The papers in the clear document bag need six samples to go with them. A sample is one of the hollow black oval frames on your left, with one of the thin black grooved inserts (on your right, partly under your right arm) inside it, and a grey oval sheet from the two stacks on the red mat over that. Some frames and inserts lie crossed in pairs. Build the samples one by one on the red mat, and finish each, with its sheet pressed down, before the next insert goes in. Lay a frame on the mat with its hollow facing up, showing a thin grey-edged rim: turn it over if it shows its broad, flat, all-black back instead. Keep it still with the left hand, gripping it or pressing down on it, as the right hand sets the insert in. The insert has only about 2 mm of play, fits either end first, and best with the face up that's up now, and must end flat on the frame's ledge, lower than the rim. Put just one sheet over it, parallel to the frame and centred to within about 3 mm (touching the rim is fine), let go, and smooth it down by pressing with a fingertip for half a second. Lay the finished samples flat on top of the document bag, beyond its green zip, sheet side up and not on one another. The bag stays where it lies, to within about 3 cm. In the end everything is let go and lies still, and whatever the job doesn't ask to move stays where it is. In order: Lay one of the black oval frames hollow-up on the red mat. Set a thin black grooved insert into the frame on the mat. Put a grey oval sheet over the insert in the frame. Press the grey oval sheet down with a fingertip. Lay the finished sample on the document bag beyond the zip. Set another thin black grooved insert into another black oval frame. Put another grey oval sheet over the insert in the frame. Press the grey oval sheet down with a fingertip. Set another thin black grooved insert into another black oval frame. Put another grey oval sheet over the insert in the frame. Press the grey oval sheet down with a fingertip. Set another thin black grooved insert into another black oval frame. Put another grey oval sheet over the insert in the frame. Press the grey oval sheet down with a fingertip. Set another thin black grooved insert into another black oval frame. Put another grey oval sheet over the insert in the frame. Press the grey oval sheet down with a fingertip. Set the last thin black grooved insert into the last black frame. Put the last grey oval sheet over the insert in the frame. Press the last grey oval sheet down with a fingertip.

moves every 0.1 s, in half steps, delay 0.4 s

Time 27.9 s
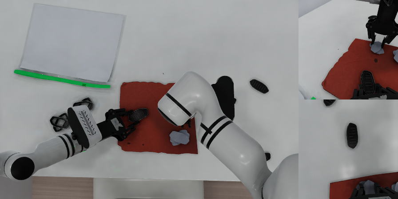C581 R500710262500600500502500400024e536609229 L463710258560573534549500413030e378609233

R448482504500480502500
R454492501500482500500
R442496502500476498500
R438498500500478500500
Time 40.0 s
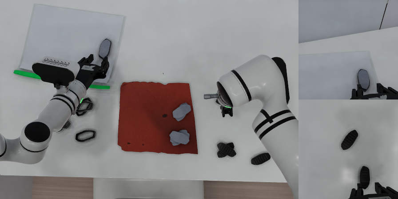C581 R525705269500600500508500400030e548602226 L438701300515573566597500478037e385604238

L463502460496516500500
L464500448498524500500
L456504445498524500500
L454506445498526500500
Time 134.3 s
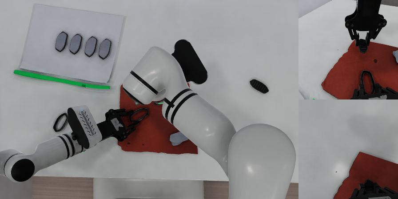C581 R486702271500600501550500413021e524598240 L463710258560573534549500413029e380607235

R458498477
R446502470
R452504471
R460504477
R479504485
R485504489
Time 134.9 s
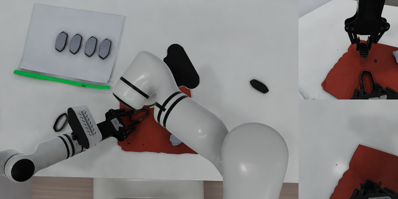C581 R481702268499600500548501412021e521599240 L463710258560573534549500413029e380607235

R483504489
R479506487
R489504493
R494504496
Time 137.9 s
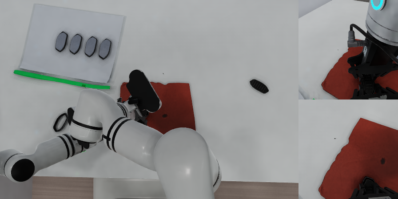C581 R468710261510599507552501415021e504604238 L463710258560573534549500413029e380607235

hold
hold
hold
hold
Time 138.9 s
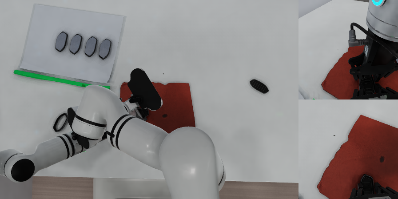C581 R468709260505600502553500415028e507603238 L463710258560573534549500413029e380607235

R537486477
R534494472500504500500
R541494461500508502500
R543496461
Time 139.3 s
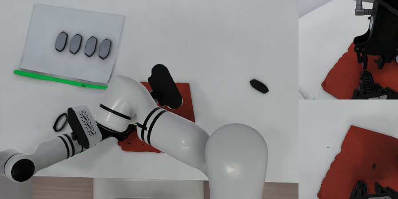C581 R475704259500600500545501411030e520601239 L463710258560573534549500413029e380607235

R534498468500506500500
R528500470500508500500
R524502470498504500500
R517500483
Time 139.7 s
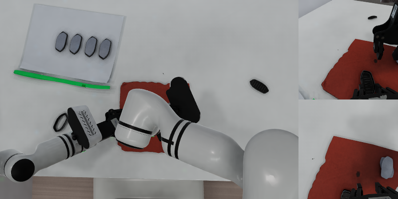C581 R483702253500600500540500408031e530600237 L463710258560573534549500413029e380607235

R515502487500504500500
R513504487500506500500
R513504483500506500500
R511502487
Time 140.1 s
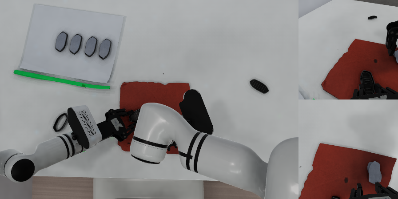C581 R488702247499600500536500407031e536600235 L463710258560573534549500413029e380607235

R509502489500502500500
R507504491
R507508489
R505506492
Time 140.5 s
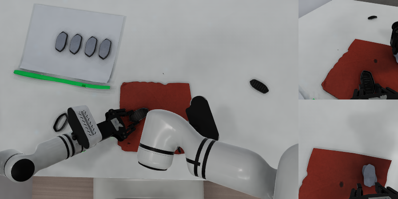C581 R491703245500600500532500405031e539600233 L463710258560573534549500413029e380607235

R502502496
hold
hold
hold
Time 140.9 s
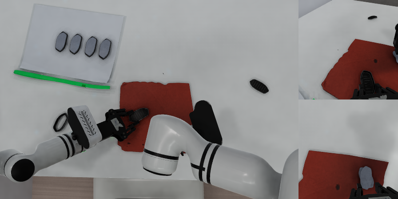C581 R493704243500600500531500405031e540601232 L463710258560573534549500413029e380607235

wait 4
R510512503
R519520507
R523520508
R517518507
R512516505
R510514503
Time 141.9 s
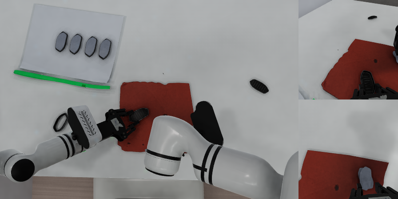C581 R493705243499600500532501405031e541601231 L463710258560573534549500413029e380607235

R508514501
R506514502
R504516500
R500510500
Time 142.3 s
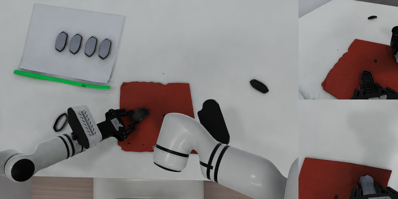C581 R497708245500600500531501405031e542602230 L463710258560573534549500413029e380607235

R500506500
R500504500
hold
hold
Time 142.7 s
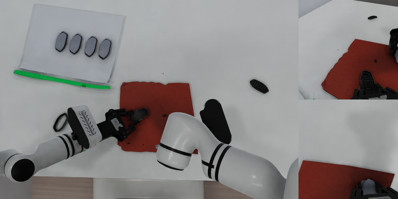C581 R498711245500600501531501405031e542604229 L463710258560573534549500413029e380607235

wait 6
R500498500
hold
hold
hold
R500498500498500500487
R500498500498500500487
R500498504500502500491
R500500502500502500494
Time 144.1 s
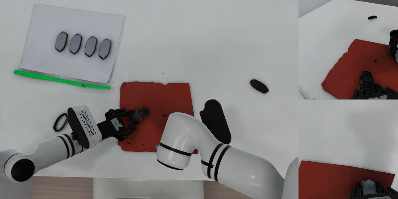C581 R498712245500600500531500405031e542604229 L463710258560573534549500413029e380607235

R500500502500500500494
R500500502500500500494
R500500500500500500504
hold
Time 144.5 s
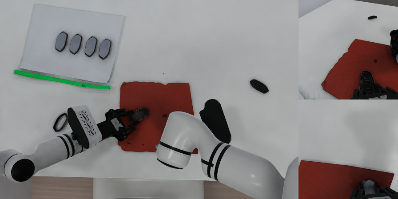C581 R498711244499600500531500405025e542604229 L463710258560573534549500413029e380607235

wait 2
R500492500
R500482500
R488468507500494500500
R479458515500488500500
R460464531502486502500
R449474540502488500500
R458484531500492500500
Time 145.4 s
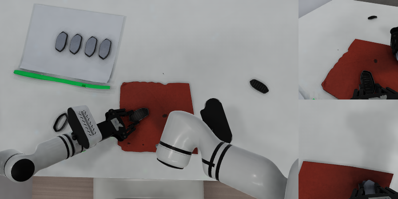C581 R498709245500600500531500405025e542603230 L463710258560573534549500413029e380607235

R456492531500492500500
R450496534500490500500
R444496534500492502500
R452502527500494500500
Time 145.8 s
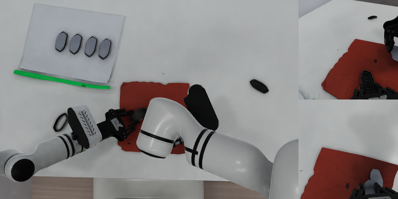C581 R490703251500600500540500408025e536599235 L463710258560573534549500413029e380607235

R457504523500492498500
R461504515500492500500
R477502510
R480504505
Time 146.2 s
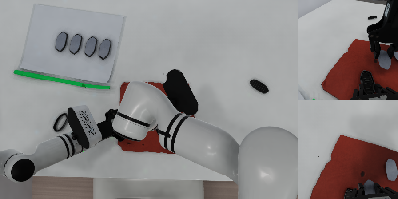C581 R480702257500600500546500411025e526599239 L463710258560573534549500413029e380607235

R478506506
R478504502
R482504501
R484504501
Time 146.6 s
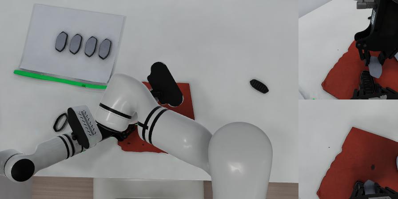C581 R474702260500600500550500413025e519600240 L463710258560573534549500413029e380607235

R484504499
R484504497
R486504497
R492502499
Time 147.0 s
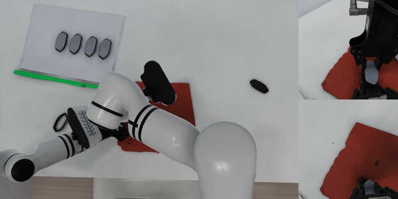C581 R471703261500600500550500413025e515600240 L463710258560573534549500413029e380607235

hold
hold
hold
hold
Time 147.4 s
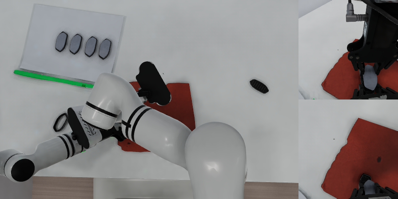C581 R468704261500600500550500413025e512601240 L463710258560573534549500413029e380607235

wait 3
R502512500500490500500
R504526500500482500500
R506528500500488498500
R506524500500494498500
R506518502
R506514502
R506508502
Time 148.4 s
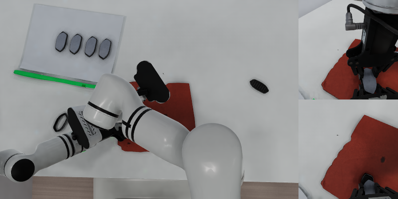C581 R468707261499600500556500417025e512602239 L463710258560573534549500413029e380607235

R504504500
R504502500500498500514
R504502500500498500507
R504494502
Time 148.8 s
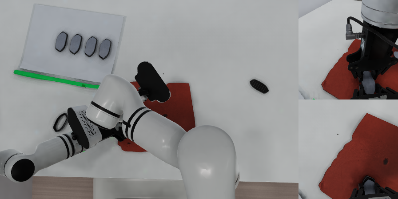C581 R468710261499600500557500418025e510604238 L463710258560573534549500413029e380607235

R504486502
R507490491500504498485
R507496483500508500486
R509500485500504500491
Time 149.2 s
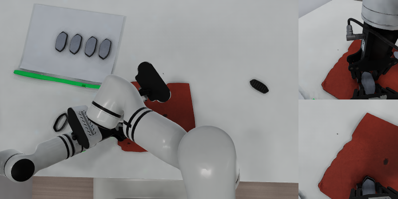C581 R468710261499600500558500418033e511604238 L463710258560573534549500413029e380607235

R508506493
R504510498
R504512498
R506510498
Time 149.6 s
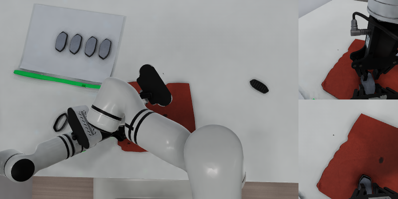C581 R469708259499600500555500416019e512603239 L463710258560573534549500413029e380607235

R506510496
R506508496
R504506496
R506504496
